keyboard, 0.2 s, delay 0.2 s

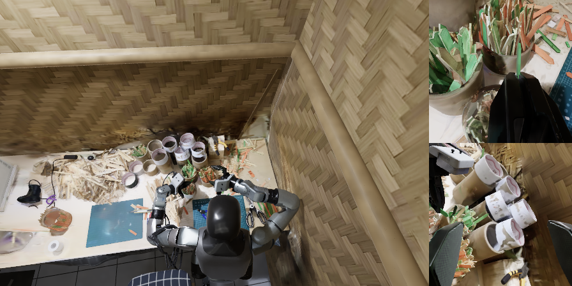R -5 881 394, -82 30 49, 14 -72 68, 67. L -130 1071 426, 72 49 50, 60 -7 -80, 1. Camera 1208, 1 84 54, 100 -1 0

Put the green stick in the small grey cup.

L> r1 x1
